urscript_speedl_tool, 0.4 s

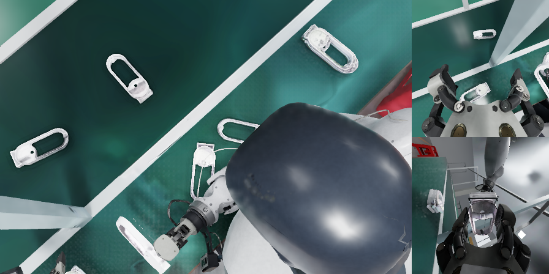R -117 1180 -75, -65 -41 -65, 30 -91 27, 61. L -387 1110 -86, -31 57 76, 92 -2 39, 121. Camera 1370, 0 98 18, 100 0 0

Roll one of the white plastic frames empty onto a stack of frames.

speedl(in_tool([0.000, 0.045, 0.021, -0.22, -0.01, 0.01]), a=5) # right
rq_move(161) # right
speedl(in_tool([0.000, 0.000, 0.000, 0.00, 0.00, 0.00]), a=5) # left
rq_move(0) # left
